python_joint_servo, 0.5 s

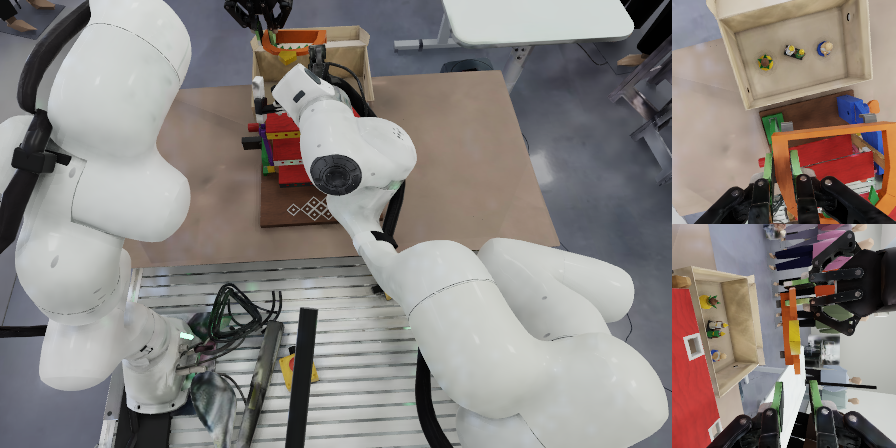R joints -21 -58 63 -144 -8 171 -25, 424 -18 375, 95 5 -30, 30 0 95, 30. L joints -90 24 76 -80 -23 91 -8, 535 84 348, 4 -3 -100, -13 -99 2, 17. Camera -193 -21 939, 43 -2 -90, -7 -100 -1
right.servo_j([-0.363, -1.014, 1.099, -2.517, -0.134, 2.981, -0.443])
right.gripper.move(0.030)
left.servo_j([-1.574, 0.425, 1.325, -1.389, -0.395, 1.592, -0.137])
left.gripper.move(0.017)

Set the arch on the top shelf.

right.servo_j([-0.516, -0.974, 1.174, -2.470, -0.145, 3.072, -0.428])
right.gripper.move(0.029)
left.gripper.move(0.000)
